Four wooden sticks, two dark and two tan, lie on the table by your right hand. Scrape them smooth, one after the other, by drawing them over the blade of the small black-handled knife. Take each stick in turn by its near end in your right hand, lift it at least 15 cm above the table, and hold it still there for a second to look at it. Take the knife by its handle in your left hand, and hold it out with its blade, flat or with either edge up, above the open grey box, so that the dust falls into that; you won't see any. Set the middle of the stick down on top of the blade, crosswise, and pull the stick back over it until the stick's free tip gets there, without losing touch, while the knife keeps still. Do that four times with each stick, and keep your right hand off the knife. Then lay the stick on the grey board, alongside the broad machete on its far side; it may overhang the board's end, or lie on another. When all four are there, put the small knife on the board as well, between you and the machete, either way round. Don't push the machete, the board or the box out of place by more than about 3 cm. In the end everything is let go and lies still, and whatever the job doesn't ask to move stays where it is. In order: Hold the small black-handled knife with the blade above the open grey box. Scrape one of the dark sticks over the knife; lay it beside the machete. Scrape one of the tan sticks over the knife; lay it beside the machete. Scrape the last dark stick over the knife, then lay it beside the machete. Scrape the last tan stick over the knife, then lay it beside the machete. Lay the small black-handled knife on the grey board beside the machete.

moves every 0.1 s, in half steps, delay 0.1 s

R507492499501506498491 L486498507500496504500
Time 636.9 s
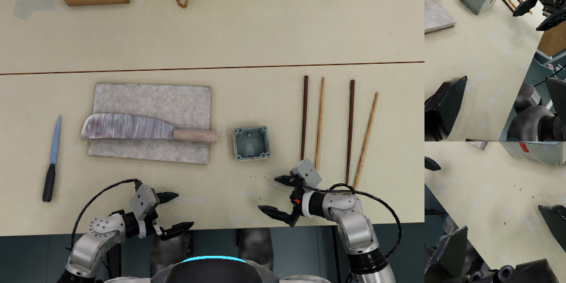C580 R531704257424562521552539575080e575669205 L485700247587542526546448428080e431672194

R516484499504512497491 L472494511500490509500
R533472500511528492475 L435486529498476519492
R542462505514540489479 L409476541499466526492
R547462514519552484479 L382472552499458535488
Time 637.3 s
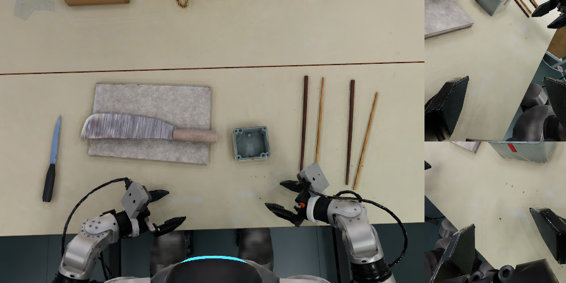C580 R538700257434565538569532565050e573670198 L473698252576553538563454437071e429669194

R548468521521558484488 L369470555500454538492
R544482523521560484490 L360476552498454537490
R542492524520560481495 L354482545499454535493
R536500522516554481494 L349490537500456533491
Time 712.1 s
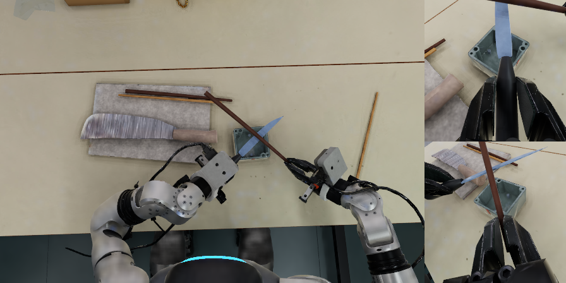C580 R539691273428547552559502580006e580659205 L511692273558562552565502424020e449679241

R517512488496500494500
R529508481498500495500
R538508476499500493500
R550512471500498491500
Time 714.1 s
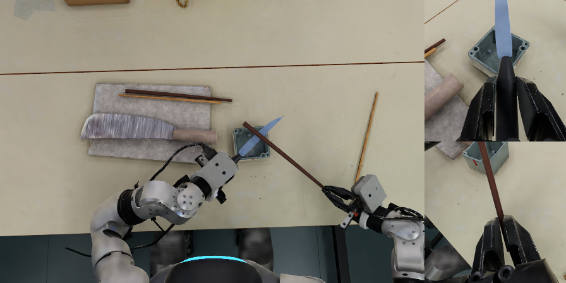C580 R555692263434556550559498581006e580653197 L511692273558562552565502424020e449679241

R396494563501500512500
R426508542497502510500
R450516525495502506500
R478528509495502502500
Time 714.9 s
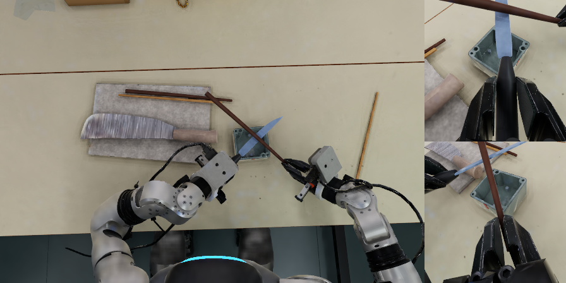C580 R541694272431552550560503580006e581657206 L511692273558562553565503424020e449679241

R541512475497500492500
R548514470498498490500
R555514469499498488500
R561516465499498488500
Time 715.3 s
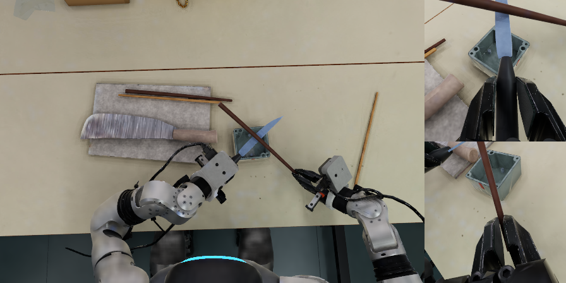C580 R548697267433556548560504580006e580655202 L511692273558562553566503425020e449679241

R564518460499498488500
R565520458498498490500
R567520457496498489500
R565520458496498489500
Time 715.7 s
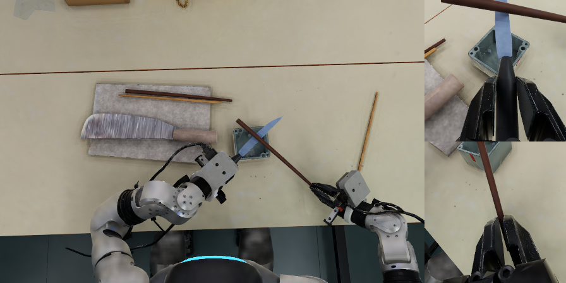C580 R558701259436560547560502580006e580653197 L511692273558562553566503425020e449679241

R562518459494498488500
R553512463496498489500
R548508465495500491500e495502487
R531486477496500494500
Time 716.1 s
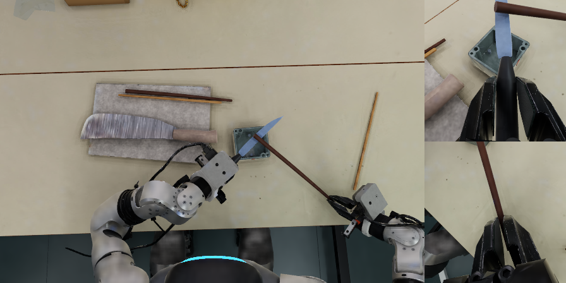C580 R568703252439565545560501580006e579653194 L511692273558562553566503425020e449679241

R514466489
R504470497
R500482504
R501494503
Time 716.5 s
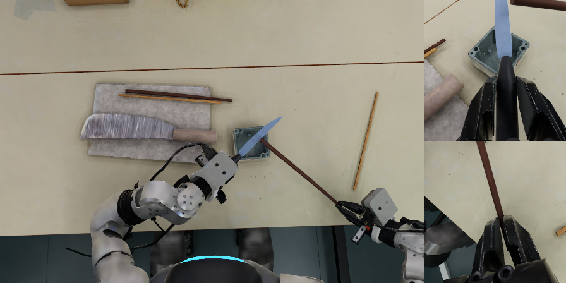C580 R570699251440566545560500580006e579650193 L511692273558562553566503425020e449679241

hold
hold
hold
hold
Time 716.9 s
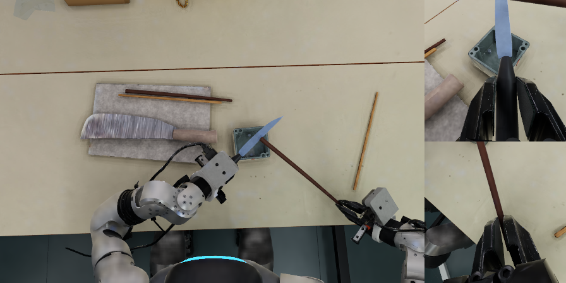C580 R569699251440566544560500580006e579650193 L511692273558562553566503425020e448678241

hold
R495486506 L483498499500504500490
R487472514 L466498497501508498490
R471462551511492501500 L447498495501512498490
R463460587520486501500 L441498494501514498490
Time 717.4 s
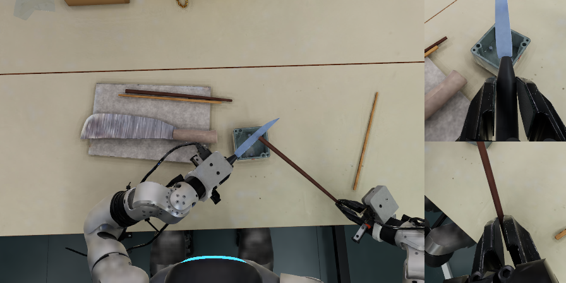C580 R566694257438565544557498582006e580649197 L505692272561562549562501421020e442676237

R461472601523484502500 L438494495503514499490
R468488591519486502500 L440492496504514497490
R467500582515488501500 L439490497504514495490
R464504576512488497500 L436490498504514495490
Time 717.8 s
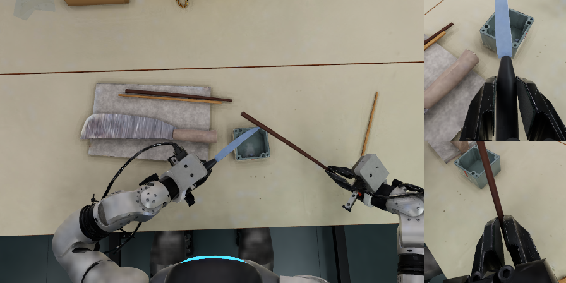C580 R559688275433557547548485586006e582652209 L493693269566563542555499416020e430669227

R450510572509486491500 L432488498507516495490
R439512571506486487500 L425486499507518495490
R417516567501486479500 L411486502509522495490
R402518562500486473500 L402482502509524495490
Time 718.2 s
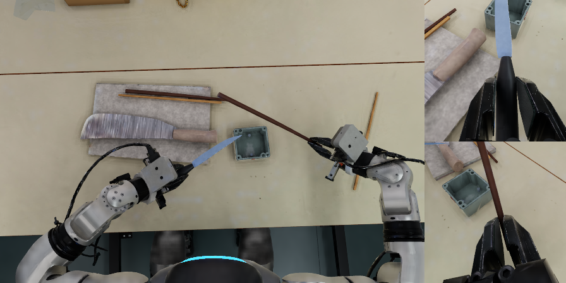C580 R546688289432558544539477589006e579657224 L479693267572560533545496411020e423661216

R386520554498486468500 L414484503510520498490
R383522550497486465500 L430482507511516501490
R383526550498488463500 L460488505508508502490
R385530551499488464500 L476494504
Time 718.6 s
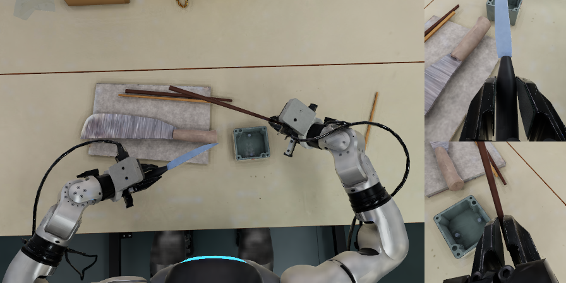C580 R525689298437568538526473593006e571660239 L469691267576558529537498407020e421656211

R391544552503486466500 L489498504
R400552556507486468500 L492500503
R425554550507488472500 L492502503
R446546543509490476500 L493500501
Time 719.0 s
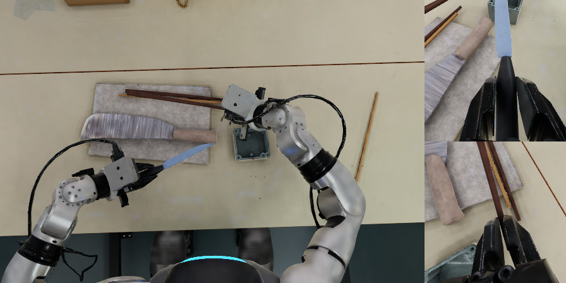C580 R504700306445578530512471595006e555662253 L469691267576558530537499407020e421656210

R475540530509494482500 L495500502
R490534522510496485500
R497520516509498491500
R493510510510496494500
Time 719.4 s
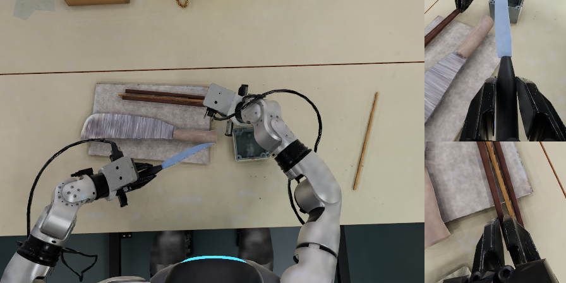C580 R503707308450581530510470595006e548664255 L468691267575558530537500407020e421656210

R493504510509496495500
R489500508508496497500
R489494508508496497500
R491490509508496497500
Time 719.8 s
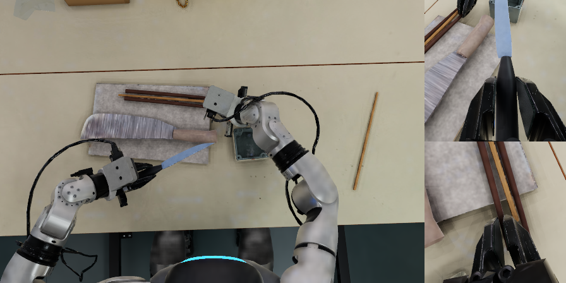C580 R503709308451581531510470595006e548664255 L468691267575558530537500407020e421656210

R492490507508496497500
R492490507508496497500
R492490507506496496500
R492490507506496496500
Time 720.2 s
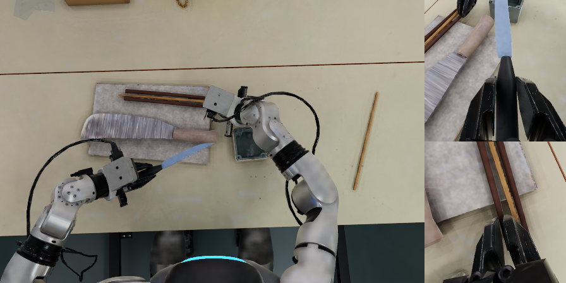C580 R502709308451581532509469595006e548664255 L468691267575559530537500407020e421656210

R491490505505496498500
R494490504
R494490504
R496494503
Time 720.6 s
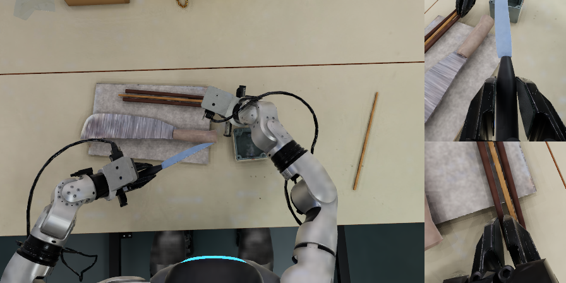C580 R502708308451581532508467594006e547664255 L468691267575559530537500407020e421656210

R499496502
hold
hold
R499500502500500500514
R500500500500500500513
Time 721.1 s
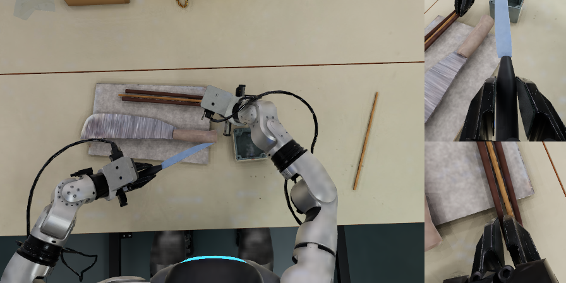C580 R502708309451581533508467594011e547664256 L468691267575559530537500407020e421656210

R500500500500500500508
hold
hold
hold
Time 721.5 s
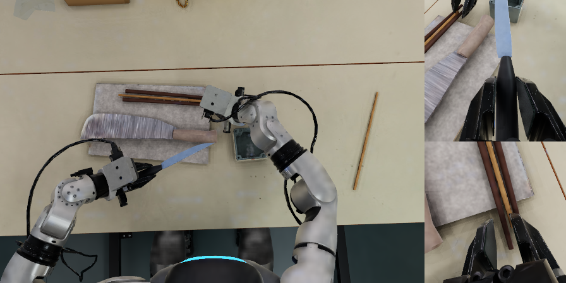C580 R501708309451581533507467594019e548663255 L468691267575559530537500407020e421656210

R508486497
R512470493
R522446486
R527428482
R545426471498512508500
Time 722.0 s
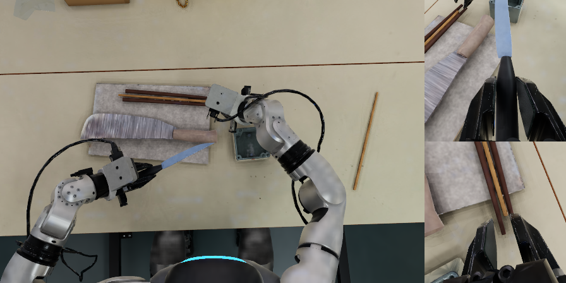C580 R507700308453582534507465593019e554662254 L468691267575559530537500407020e421656210

R555432460498522513500
R570452447499540520500
R577466441501552525500
R582470440504558529505
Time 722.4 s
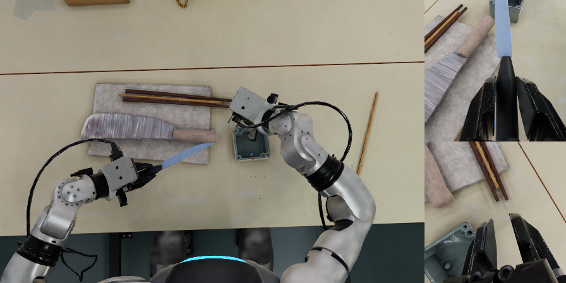C580 R520693299455578543531468590019e565662245 L468691267575559530537500407020e421656210

R585464443507560528505
R592468447508560526505
R596474448508562524500
R607484447513566524500
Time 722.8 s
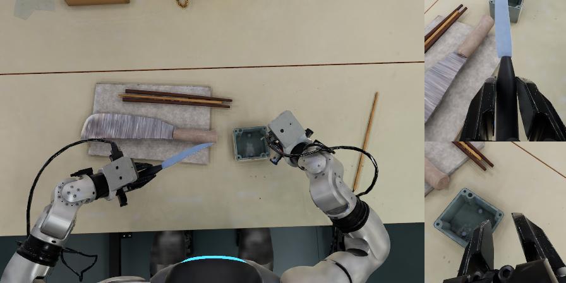C580 R536691288463571560566475571025e572670227 L468691267575559530537500407020e421656210

R614494442516572523500
R627504439516576523500
R630510438516578521500
R635516436517578519500
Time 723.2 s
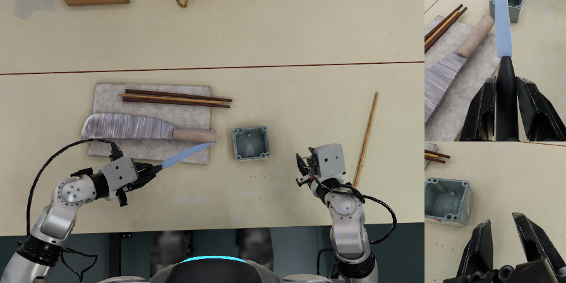C580 R556693276482562576594487533025e567678206 L468691267575559530537500407020e421656210

R636518434516580519500e439510400
R626520436512572517500e446504428
R610522437510566520500
R581518452507548514500
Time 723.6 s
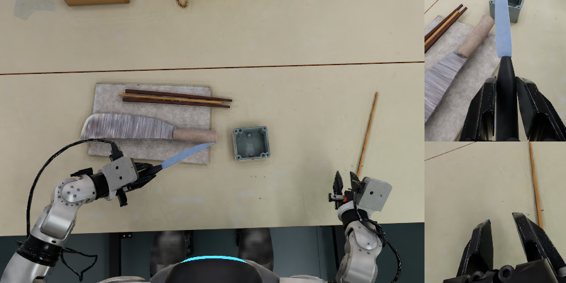C580 R578696266514554583599497485025e557682192 L468691267575559530537500407020e421656210

R556516462502532510500
R527510475498514504500
R508510484496506503500
R499508488
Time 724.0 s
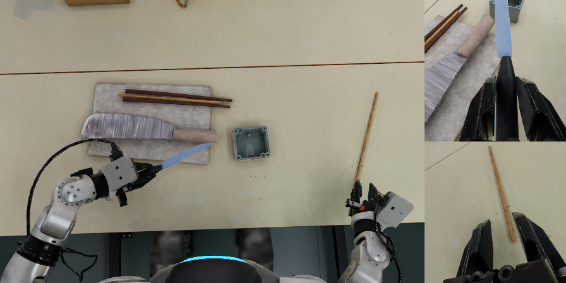C580 R585697263524553582596501472025e554683191 L468691267575559530537500407020e421656210

R496508489
R496508489
R496508489
R496506494
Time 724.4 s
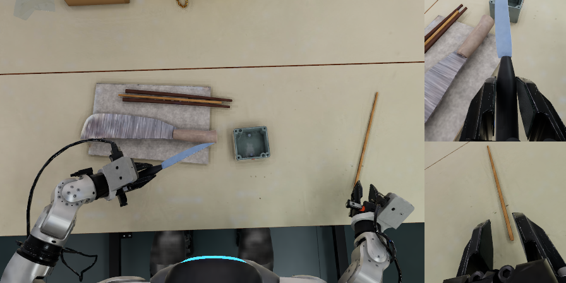C580 R586698262524554581596501471025e553683190 L468691267575559530537500407020e421656210

R497504496
R496502498
hold
hold
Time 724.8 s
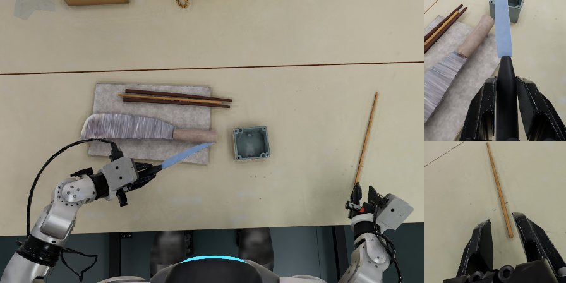C580 R585698261523554581596501471025e553682190 L468691267575559530537500407020e421656210

hold
hold
R503516508
R508532515
R513554524501500498496
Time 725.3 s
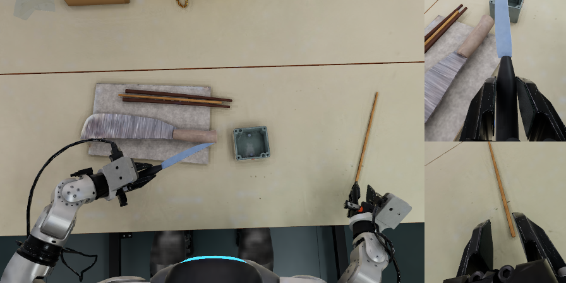C580 R585701262522555581596503472025e553683191 L468691267575559530537500407020e421656210

R517564530
R512560526499500497495
R507548517
R504534506
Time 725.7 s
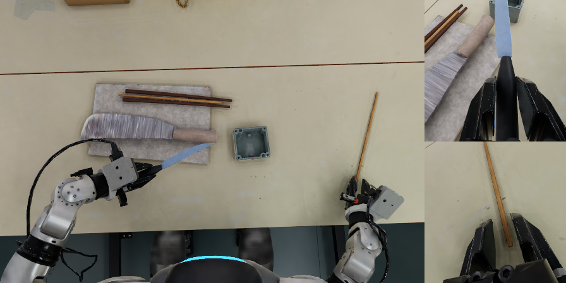C580 R587711266523555580596502471020e552684193 L468691267575559530537500407020e421656210

R501524503
R499516502498500499480
R498514499497500501481
R495514497496498503493
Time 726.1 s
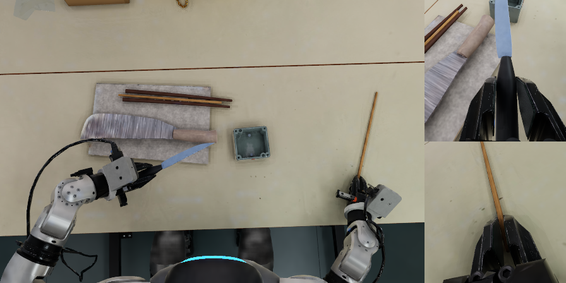C580 R588712267525552582596500471005e552685193 L468691267575559530537500407020e421656210

R495514497
R495514497494500504500
R495514496494500504500
R492496494494500504496 L514500502500498500490
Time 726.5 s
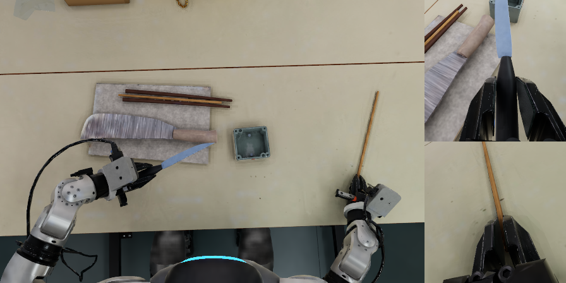C580 R588712268524552582596500471005e552685194 L468691267575559530537500407020e421656211

R489478495 L529502505500494500490
R477440498498494504496 L560504504498488499490
R471404500502490501495 L581506503496482498490
R453384506508468497495 L588508498494482499490
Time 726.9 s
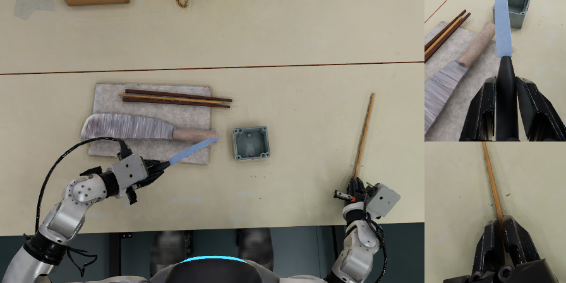C580 R584706266520557580597502474006e554683193 L477690270573558537543503410020e422659215

R434388508512450499495 L583516493490482502490
R420408510513434500495 L575520492489484504490
R418422509514428502495 L568520488489486504490
R419430508514424502495 L559520488489488504490
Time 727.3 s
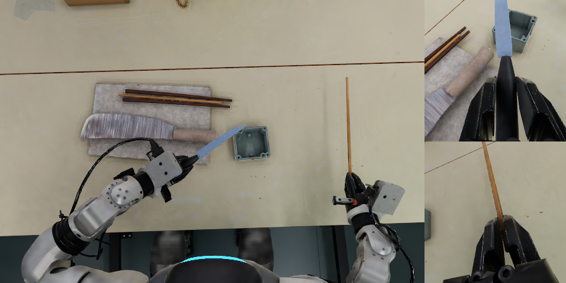C580 R572690267491553584600503509006e562678193 L491690272568558545553503415020e427667225

R421430509516424503495 L558518490491490505490
R423432508516424503495 L556516494494490504490
R424432506516424503495 L554516493494490504490
R427436505516428503495 L555514495494488504490
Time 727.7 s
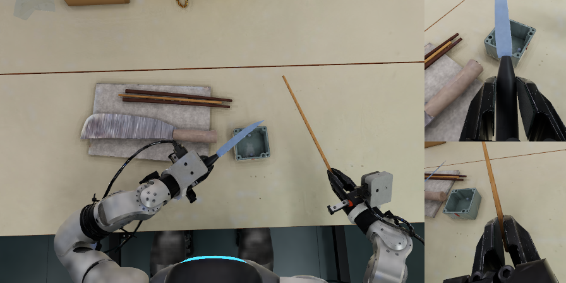C580 R557679268451547573584503554006e571671195 L501691273564559549560502420020e437675234

R429442504513434504495 L559510497496490505490
R448454502512450503495 L553510496496492505490
R466466501510466503495 L545512495496494505490
R484480501507484503495 L528510493
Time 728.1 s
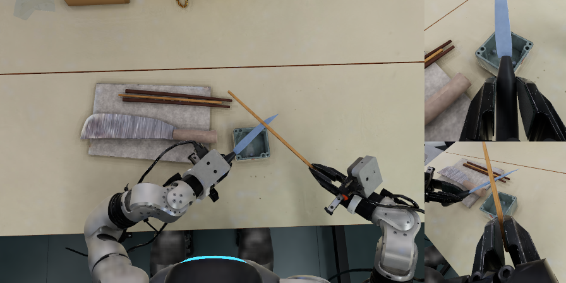C580 R547672269428543555562502579006e576668202 L510692274559561553566502425020e447679240

R494484504506492501495 L517504493
R500488504506496501495e506490501 L511500492
R502486505507498499495 L511498492
R503486504507500499495 L511498492
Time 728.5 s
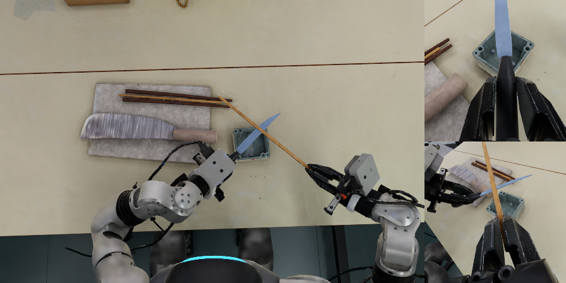C580 R546672268426542553560503580006e576667203 L510692274558562554567502425020e449679240

R502486505507500499495 L511498492
R503488504 L508498493
R501494503 L507498495
R501496503 L504498495
